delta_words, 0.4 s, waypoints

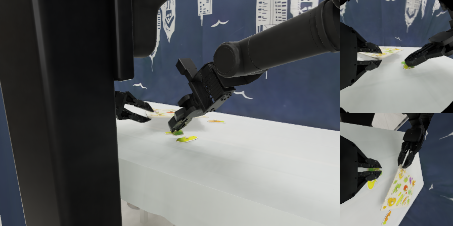R 20 269 776, -42 70 58, 81 0 58, 12. L -75 253 861, 78 43 46, -28 89 -37, 26. Camera 321, 0 28 96, 100 -1 0

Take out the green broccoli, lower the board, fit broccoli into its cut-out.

R right 0 tipaway 0 close 12 L right 8 down 26 near 2 tipaway 1 cw 2 tipleft 12 open 14
